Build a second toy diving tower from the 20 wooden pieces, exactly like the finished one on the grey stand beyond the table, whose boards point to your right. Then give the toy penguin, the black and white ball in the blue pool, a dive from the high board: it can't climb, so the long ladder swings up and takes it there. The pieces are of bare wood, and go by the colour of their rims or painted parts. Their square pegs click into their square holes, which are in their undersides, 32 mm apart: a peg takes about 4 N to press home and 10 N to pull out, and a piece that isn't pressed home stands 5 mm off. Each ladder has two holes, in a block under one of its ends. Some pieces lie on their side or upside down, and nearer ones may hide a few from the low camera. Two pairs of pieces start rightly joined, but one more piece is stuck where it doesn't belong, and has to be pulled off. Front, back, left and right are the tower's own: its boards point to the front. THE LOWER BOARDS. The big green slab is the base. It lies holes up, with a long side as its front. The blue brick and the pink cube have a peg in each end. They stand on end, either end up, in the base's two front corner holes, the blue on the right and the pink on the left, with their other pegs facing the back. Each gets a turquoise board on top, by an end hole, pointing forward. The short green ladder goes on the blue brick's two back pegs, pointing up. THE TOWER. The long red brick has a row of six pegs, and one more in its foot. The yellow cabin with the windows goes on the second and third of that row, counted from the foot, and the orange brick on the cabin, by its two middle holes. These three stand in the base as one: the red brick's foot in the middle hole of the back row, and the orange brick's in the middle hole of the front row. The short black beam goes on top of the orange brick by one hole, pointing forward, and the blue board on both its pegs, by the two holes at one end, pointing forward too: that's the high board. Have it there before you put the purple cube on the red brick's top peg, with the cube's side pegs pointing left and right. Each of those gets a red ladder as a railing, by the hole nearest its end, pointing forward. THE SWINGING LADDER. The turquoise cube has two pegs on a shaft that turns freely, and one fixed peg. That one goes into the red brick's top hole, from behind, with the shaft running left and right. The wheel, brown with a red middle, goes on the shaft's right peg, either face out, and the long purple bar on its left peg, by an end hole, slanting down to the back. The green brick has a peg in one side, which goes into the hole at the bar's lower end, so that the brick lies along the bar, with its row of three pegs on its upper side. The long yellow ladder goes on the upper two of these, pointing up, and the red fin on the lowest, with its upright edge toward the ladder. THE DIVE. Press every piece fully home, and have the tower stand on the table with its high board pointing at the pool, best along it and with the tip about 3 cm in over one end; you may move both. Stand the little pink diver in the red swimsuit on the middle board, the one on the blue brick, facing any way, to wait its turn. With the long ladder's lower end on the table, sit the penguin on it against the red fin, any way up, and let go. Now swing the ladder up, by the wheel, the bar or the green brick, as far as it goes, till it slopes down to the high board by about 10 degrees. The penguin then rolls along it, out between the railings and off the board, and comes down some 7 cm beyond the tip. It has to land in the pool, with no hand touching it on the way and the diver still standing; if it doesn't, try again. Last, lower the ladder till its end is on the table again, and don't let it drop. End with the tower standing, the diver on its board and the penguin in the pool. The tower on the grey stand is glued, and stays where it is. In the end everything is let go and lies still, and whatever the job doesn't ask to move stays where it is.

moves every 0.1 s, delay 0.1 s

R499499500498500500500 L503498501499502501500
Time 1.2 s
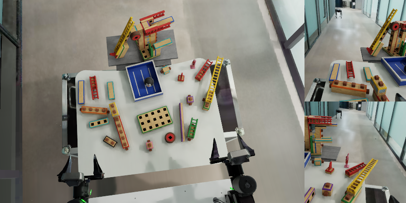C573 R575740286484502599599498516094 L434741269495501600600495505093

R498499501495499500500 L505497502498503502500
R496496502489498501500 L512492507496508504500
R494495503484497501500 L518489511494512506500
R491495506478497502500 L526486517493518509500
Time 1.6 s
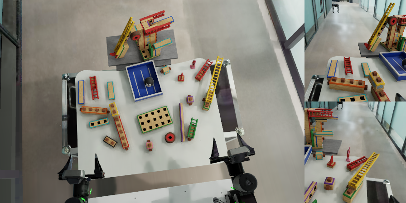C573 R574739287482514597598500518094 L438740271502509600600498498093

R489497508473497502500 L530485521493521510500
R488500510470498502500 L532489526493523509500
R486503511469498502500 L531492528494523508500
R486507512469499502460 L530498530495523507500
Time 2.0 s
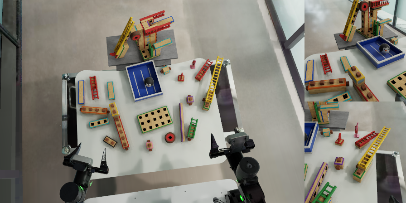C573 R571738291480548585598509518094 L448738280526523594596505472093

R486508512469500503460 L530501531496524506500
R486512512469501503466 L529508532497524505500
R485514512469501502485 L529512532498524504500
R485518512469502502494 L527519530498524502500
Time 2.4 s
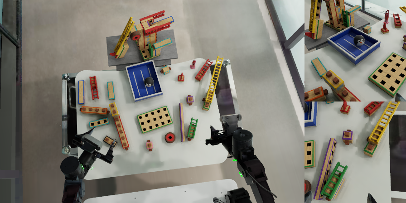C573 R566741298479577561598517512048 L458744293550534580584506446093

R485521512468503501500 L526523528498524501500
R486525510468504500500 L525530525499523499500
R486527508468505500500 L524535523500523498500
R487531506468506499500 L521534516501520498500
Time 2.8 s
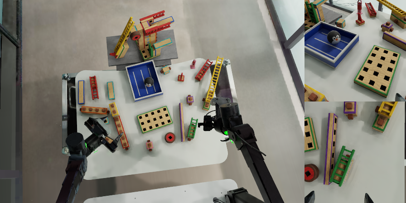C573 R561750304481594527598520499047 L466757303570537561566500425093

R487533504468506499500 L518529511502518497500
R488537501468507498500 L513519506502513497500
R488538498468507497500 L509511503502509498500
R489541494467507496500 L506502500502506499500
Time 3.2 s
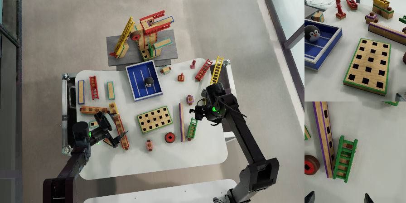C573 R556764309485598491598514485047 L470767307579536550554498416093

R490542491467508495500 L505498499502504499500
R492540486472507495500 L504497498501503499500
R493535483478506495500 L504498498
R495523484487503498500 L503498498
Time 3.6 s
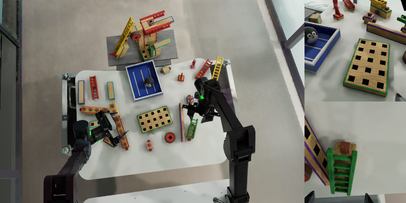C573 R553781307489591460597501474047 L471767307579535549553499415093

R497514487494502499500 L503499497
R498504491 L502500498
R498499495 L502500499
R499496496
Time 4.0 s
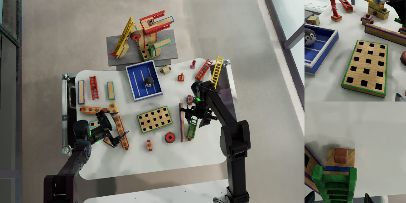C573 R552786304489589457596499473047 L471767306581535548551499414093

R500496496
R500496496
R500495496
R500496496
R500497496
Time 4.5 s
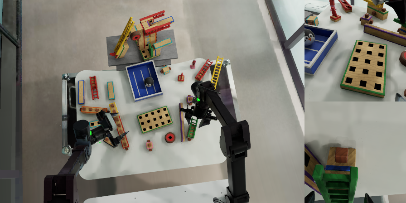C573 R552785304489589456596499473047 L472767306581535548551499414093

R500498498
hold
hold
hold
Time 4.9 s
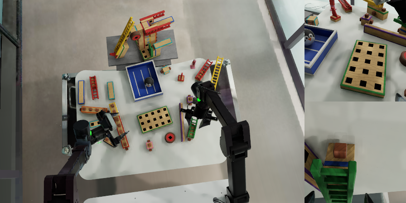C573 R552785303489589455596499473047 L472767306581535548551499414093

hold
R498510496
R497520491
R495527488
R495528490
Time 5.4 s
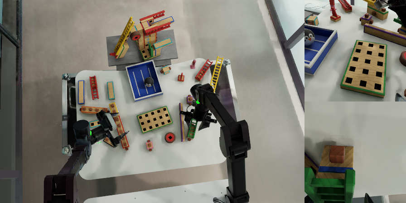C573 R552791299489588454596498473047 L472767306581535548551499414093

R496522494
R497517497
R498510499
R499505500
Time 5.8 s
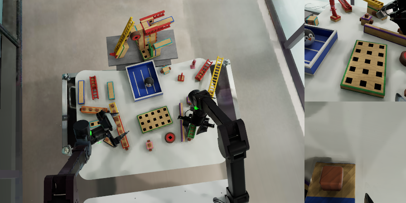C573 R550796297489589455596499473047 L472767306581535548551499414093

R500502501501500501469
R501502501500500501469
R501501501500500500481
R500501501500500500485
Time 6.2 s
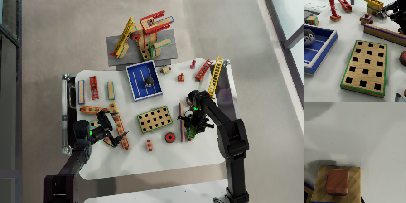C573 R550796297488589456596499473031 L472767306581535548551499414093

R500495500500500500485
R501488500500499500485
R497473506507496501490
R494462512514493501490
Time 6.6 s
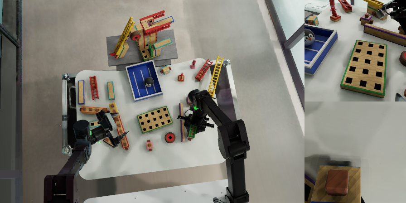C573 R550792298488590458596500473031 L472767306581535548551499414093

R484454529531486502490
R476452542543480503490
R472452553552479504490
R473453558555481504490
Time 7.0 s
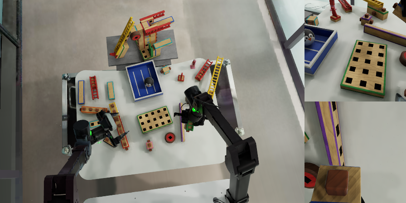C573 R542773310488599501599512497031 L472767306581535548551499414093

R477465555551485503490
R479473553548488502490
R479488545541491501490
R476495538537493501490
